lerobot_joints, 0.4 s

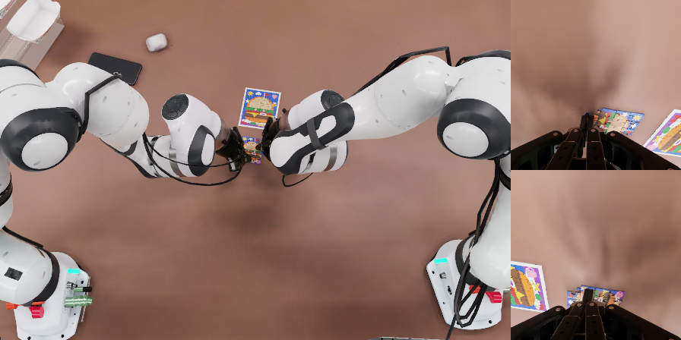R joints 28 34 29 -129 40 185 101, 351 -17 18, 9 43 -90, -100 2 -9, 0. L joints -29 33 -31 -130 -42 181 -102, 320 23 18, 0 -42 -91, 100 3 -2, 0. Camera -187 17 1302, 34 -1 -94, -3 -100 0
{"right_j1.pos": 28.2, "right_j2.pos": 33.8, "right_j3.pos": 29.1, "right_j4.pos": -129.2, "right_j5.pos": 39.7, "right_j6.pos": 184.9, "right_j7.pos": 100.6, "right_grip.pos": 0, "left_j1.pos": -29.0, "left_j2.pos": 33.3, "left_j3.pos": -31.2, "left_j4.pos": -130.3, "left_j5.pos": -41.6, "left_j6.pos": 180.5, "left_j7.pos": -101.7, "left_grip.pos": 0}

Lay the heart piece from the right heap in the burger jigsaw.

{"right_j1.pos": 29.9, "right_j2.pos": 27.2, "right_j3.pos": 25.4, "right_j4.pos": -129.2, "right_j5.pos": 38.9, "right_j6.pos": 175.5, "right_j7.pos": 102.3, "right_grip.pos": 1, "left_j1.pos": -30.7, "left_j2.pos": 26.5, "left_j3.pos": -28.9, "left_j4.pos": -132.2, "left_j5.pos": -41.6, "left_j6.pos": 176.0, "left_j7.pos": -104.5, "left_grip.pos": 0}
